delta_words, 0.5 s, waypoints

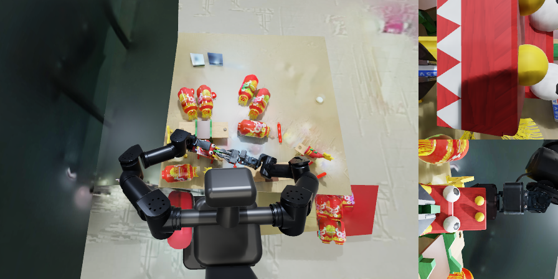R 49 1190 321, -94 8 32, 33 0 95, 10. L -108 1239 359, 11 99 -4, -33 0 -94, 13. Camera 1326, -1 95 32, 100 1 0

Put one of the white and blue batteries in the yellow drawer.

R near 1 tipaway 0 close 10 L left 3 down 3 tipnear 2 tipright 7 close 13
